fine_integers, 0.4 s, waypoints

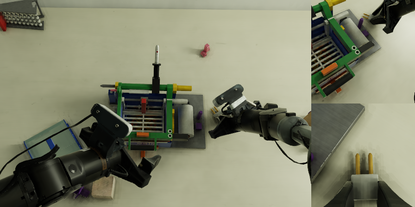R 347 -216 15, 41 30 -86, 57 -82 -2, 23. L 192 19 226, 46 -56 -69, -62 -76 20, 99. Camera 3 2 849, 42 -3 -91, 0 -100 4
34674,-21620,1501,-27457,-8432,-7455,2302,19180,1947,22636,24289,-7534,9095,9864

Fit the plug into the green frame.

34558,-21654,3425,-27475,-8402,-7322,0,19171,1956,22623,24276,-7545,9100,9942
